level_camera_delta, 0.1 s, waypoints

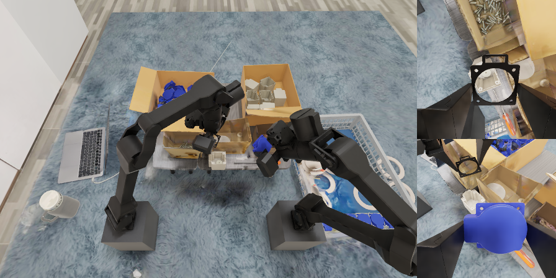R 168 607 367, -54 70 47, 66 0 75, 59. L 10 663 439, 1 100 4, 38 -4 92, 50. Camera 822, 0 84 55, 100 0 0

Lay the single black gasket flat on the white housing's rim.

R500500500500500500490 L513504494499487501496
